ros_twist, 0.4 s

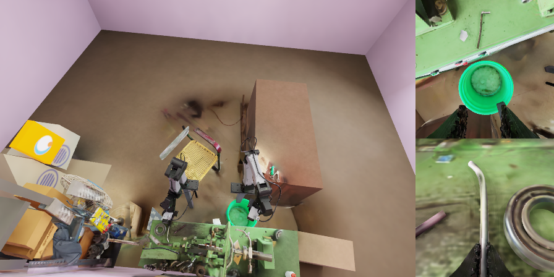R 297 -296 23, 84 -4 -55, -4 -100 1, 7. L 208 249 171, 34 -14 -93, -37 -93 1, 28. Camera 468 -17 1470, -52 -4 -85, -7 100 0

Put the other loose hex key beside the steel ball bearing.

right_twist: {linear: {x: 0.000, y: -0.001, z: -0.004}, angular: {x: 0.00, y: 0.02, z: -0.01}}
right_gripper: {position: 0.018}
left_twist: {linear: {x: 0.000, y: 0.000, z: 0.000}, angular: {x: 0.00, y: 0.00, z: 0.00}}
left_gripper: {position: 0.029}
